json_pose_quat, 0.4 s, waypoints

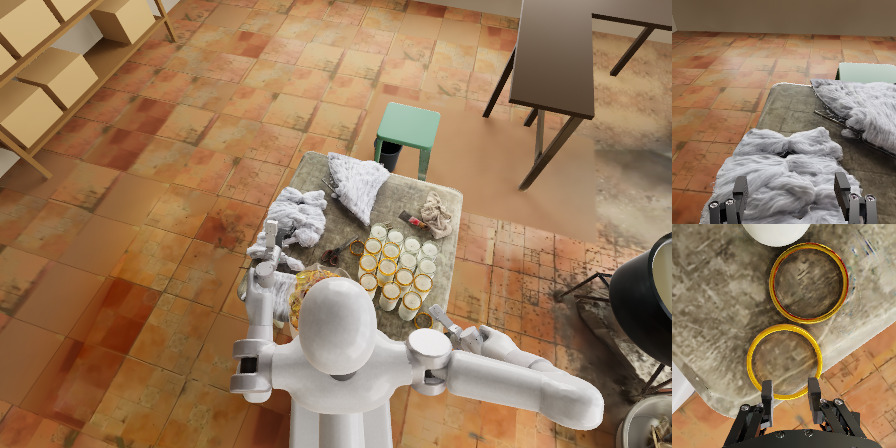R 134 -383 74, 22 18 -96, 60 -80 -2, 28. L 567 216 242, 96 -15 -24, -15 -99 2, 71. Camera -113 5 1454, 49 0 -87, -2 -100 -1
{"right": {"position": [0.134, -0.383, 0.074], "rotation": [0.054, -0.939, -0.312, -0.134], "gripper": 0.028}, "left": {"position": [0.567, 0.216, 0.242], "rotation": [0.054, 0.787, -0.055, 0.613], "gripper": 0.071}}

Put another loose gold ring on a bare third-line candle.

{"right": {"position": [0.142, -0.374, 0.051], "rotation": [0.054, -0.938, -0.312, -0.138], "gripper": 0.027}}
